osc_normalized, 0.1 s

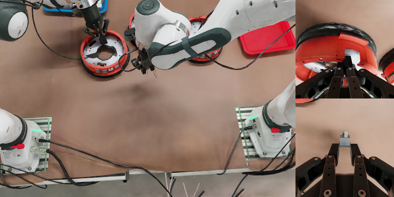R 230 -20 132, -5 2 -100, 37 -93 -3, 24. L 435 181 48, -44 -23 -87, 49 -87 -2, 0. Camera -249 8 1085, 34 -2 -94, -7 -100 0

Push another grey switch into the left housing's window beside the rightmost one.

[-0.016, 0.085, 0.002, -0.004, -0.004, -0.002, 1.00, 0.000, 0.000, 0.000, 0.000, 0.000, 0.000, 1.00]
